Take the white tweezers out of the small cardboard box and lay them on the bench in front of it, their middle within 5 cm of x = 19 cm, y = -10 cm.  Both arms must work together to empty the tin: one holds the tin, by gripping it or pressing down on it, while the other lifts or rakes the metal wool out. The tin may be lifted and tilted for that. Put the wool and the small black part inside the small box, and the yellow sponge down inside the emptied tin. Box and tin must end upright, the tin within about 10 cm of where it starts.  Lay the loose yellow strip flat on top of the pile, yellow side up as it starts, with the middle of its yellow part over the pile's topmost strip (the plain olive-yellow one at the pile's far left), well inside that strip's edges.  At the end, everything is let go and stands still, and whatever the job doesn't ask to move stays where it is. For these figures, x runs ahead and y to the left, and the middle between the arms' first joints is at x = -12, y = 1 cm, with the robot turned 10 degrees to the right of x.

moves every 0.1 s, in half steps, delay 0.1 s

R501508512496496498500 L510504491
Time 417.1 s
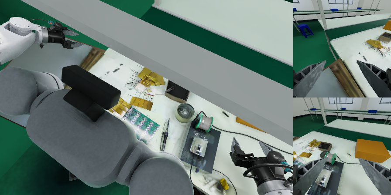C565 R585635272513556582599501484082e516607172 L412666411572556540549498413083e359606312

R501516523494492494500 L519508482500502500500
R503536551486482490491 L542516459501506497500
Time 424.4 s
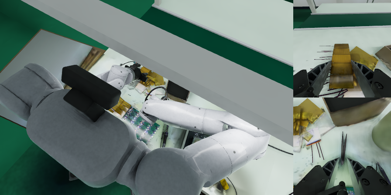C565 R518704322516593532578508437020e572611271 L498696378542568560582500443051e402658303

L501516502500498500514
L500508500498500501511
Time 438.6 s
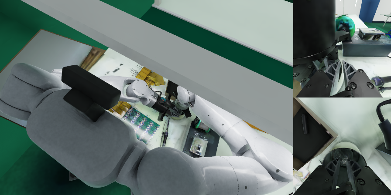C565 R542696320496600504537505407012e578610249 L543692309582548469465500406007e413650334

R498426511504496499490
R497424521504492499490
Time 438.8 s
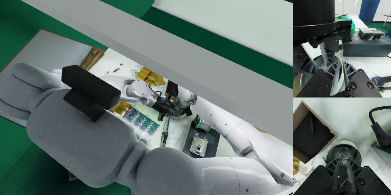C565 R542690320496600505538506408012e579608249 L543692309582548469465500406007e413650334

R494442555508480497490
R489462584511470495490
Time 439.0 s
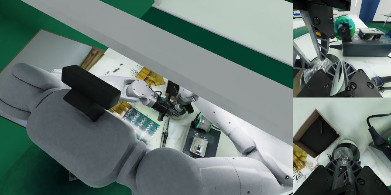C565 R542683324496600506544507410012e579606252 L543692309582548469465500406007e413650334

R485488609513460494490
R483506622514454493490
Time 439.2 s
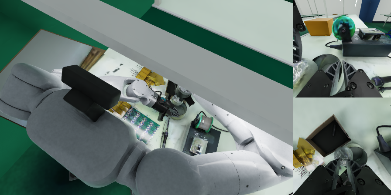C565 R541682335498599510556510418012e577606259 L543692309582548469465500406007e413650334

R483524600511464495490
R485536575507474496490
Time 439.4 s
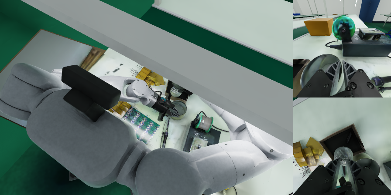C565 R540684346498599514567512427012e575607266 L543692309582548469465500406007e413650334

R492540539503484498490
R493540514502494499490
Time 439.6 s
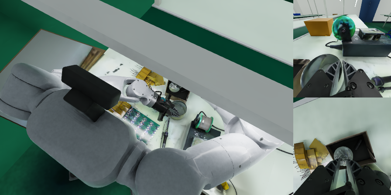C565 R539687351498599516572512432012e573609270 L543692309582548469465500406007e413650334

R497530502500498500514e496502508
R494518499498500501513e499498506
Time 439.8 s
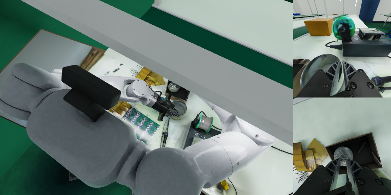C565 R539691351498599516573512432014e572609271 L543692309582548469465500406007e413650334

R500504500500500500510
hold
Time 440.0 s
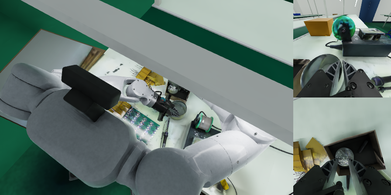C565 R539692351498599516572512432024e572609271 L543692309582548469465500406007e413650334

hold
hold
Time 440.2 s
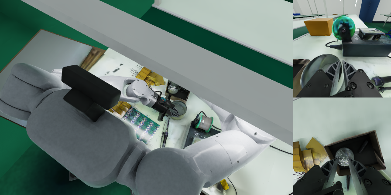C565 R538692351498599516573512432024e572609271 L543692309582548469465500406007e413650334

R500492500
R500484500
R511468495502498499500 L499500503500500500516
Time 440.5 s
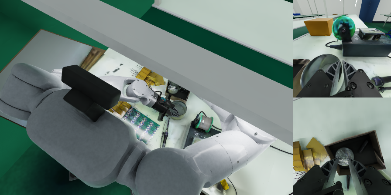C565 R538691351498599516573512432024e573609271 L543692309582548469465500406007e413650334

R521456488504496499500 L499500503500500500516
R550456471508494497500 L498492501500500500512
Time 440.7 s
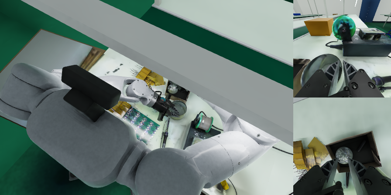C565 R540687350498599517574513434024e574607268 L543693310582549470466500406019e413650334

R572460456511490495500 L499478496
R598472438514486493500 L489464502
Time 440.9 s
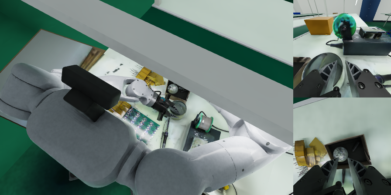C565 R546683346499598520577514438024e577604261 L542692309582549470465500406021e412649334

R612482427517484493500 L480456506
R620490417514486493500 L458458516501500497510
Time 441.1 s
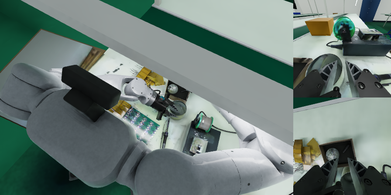C565 R556680340499596527582516445024e580602249 L540688310582549470466500406021e410648335

R622492413514486493500 L439464520501502497510
R620492414514486493500 L418476529499502498516
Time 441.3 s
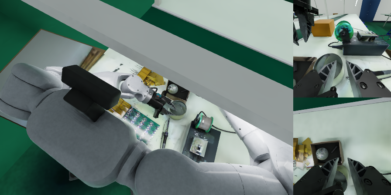C565 R567679333500594533587517453024e580600236 L534685313582549470465500406029e404645336

R621492411514488493500 L407480534498500497511
R614492411513486494500 L411488533501500497516
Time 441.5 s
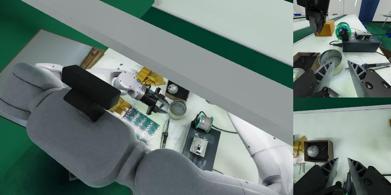C565 R578678325500592539590517460024e579598225 L525683316582548469465500406039e395640336

R612496405511484495500 L421490526500500500511e430452489
R590502394506480494500 L448490516500500500507e453468488
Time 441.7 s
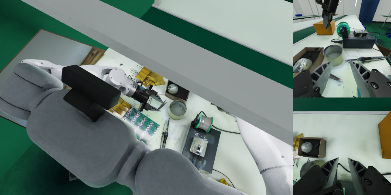C565 R588677317498590543593517468024e576596215 L517683319582548470465500406048e388635336

R569510381499478496500 L468490510
R541516371492472496500 L486490500
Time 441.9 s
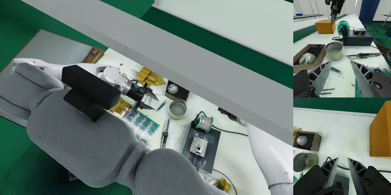C565 R595678306496590543596515478024e573594208 L513683321582549470466500406049e385632335

R526520364489468495500 L496492498
R513522361486466497500 L503492493
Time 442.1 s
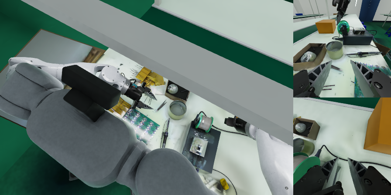C565 R597680294492591540599512491024e570592203 L512683321582549470466500406049e384631335

R510524358485468496500 L504490495
R506524363487466495500 L504490495
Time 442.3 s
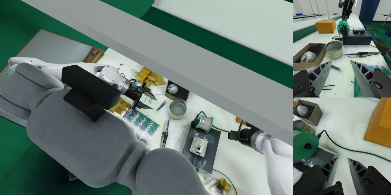C565 R598682280489593534599510504024e566590198 L512683321582549470466500406049e384631335

R504524362487466495500 L503494498
R496530372486470493505 L503496498
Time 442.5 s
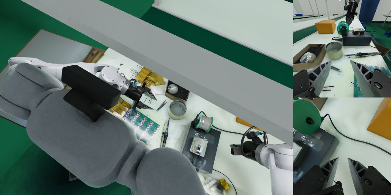C565 R598684267487595528598508517024e563588194 L512682320582548470465500406049e384631335

R489534380487472492505e464486464
R477536390490472492508e462488465
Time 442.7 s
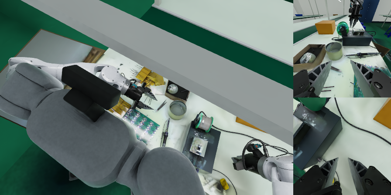C565 R597688254487597522596506528028e560586191 L513682320582548469465500406049e384631335

R476534403493476490506
R477532416495478489508
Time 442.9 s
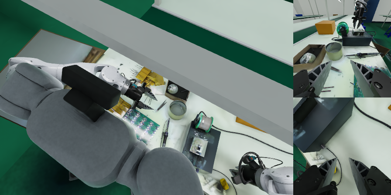C565 R595692245489598519593503537033e557585188 L513682320582548469465500406049e384632335

R475530423494480492505
R482522445494488494500
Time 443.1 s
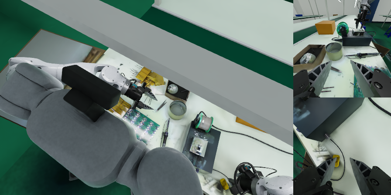C565 R593695238491598516590500545037e554583186 L513682320582548469465500406049e384632335

R487514463496494498500
R494506484
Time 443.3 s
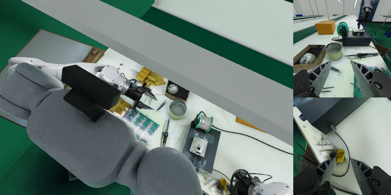C565 R591696234492599515588500547037e553582185 L513682320582548469465500406049e384632335

R497502492
hold
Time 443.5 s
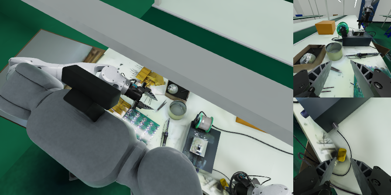C565 R591697233492599515588500547037e553582185 L513682320582548469465500406049e384632335

hold
R499506498500502500500
R497510499500504500500
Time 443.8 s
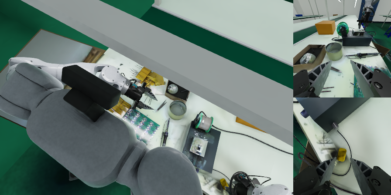C565 R591697233492599515588500547037e553582185 L513682320582548469465500406049e384632335

R496520501500508500500
R497528502500510500500
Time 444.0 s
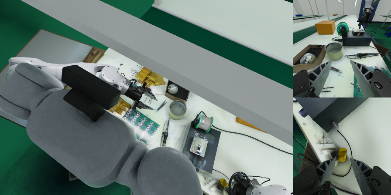C565 R591699233493599515590500544037e553582186 L513682320582548469465500406049e384632335

R496530501500508500500
R497528502500506500500
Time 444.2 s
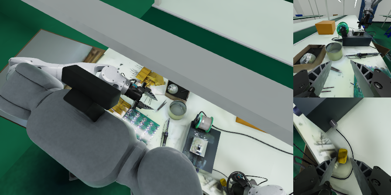C565 R590702233493599515591500541037e554583186 L513682320582548469465500406049e384632335

R497520502
R499512503
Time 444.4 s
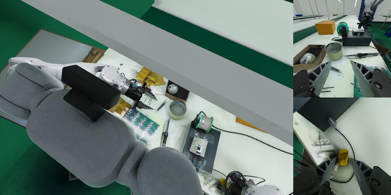C565 R590704233493599515592500540037e555584187 L513682320582548469465500406049e384632335

R501506502500500500476
R501502502500500500476
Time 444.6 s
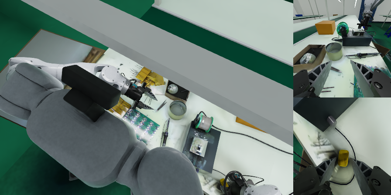C565 R590704233494599515592500540028e555584187 L513682320582548469465500406049e384632335

R498502501498500501485
R498502501498500501488
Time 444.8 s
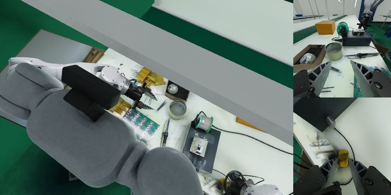C565 R590704233494599515592500540025e556584187 L513682320582548469465500406049e384632335

R497502499500500500489
R497502499500500500489
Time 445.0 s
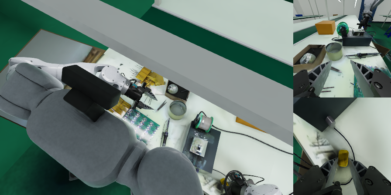C565 R590704233494599515592500540025e556584187 L513682320582548469465500406049e384632335

hold
hold
